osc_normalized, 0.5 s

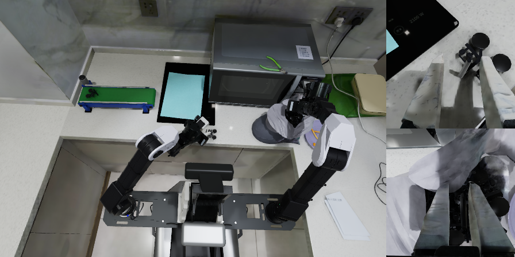R 442 -411 177, 60 -6 -79, -11 -99 -1, 22. L 366 -15 38, 58 -61 -54, -72 -69 0, 34. Camera -105 49 970, 46 0 -89, 3 -100 2

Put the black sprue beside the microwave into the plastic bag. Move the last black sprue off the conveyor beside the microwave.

[-0.084, 0.101, 0.145, 0.002, 0.026, 0.049, 0.52, -0.005, 0.160, 0.312, -0.007, -0.010, 0.055, -0.29]
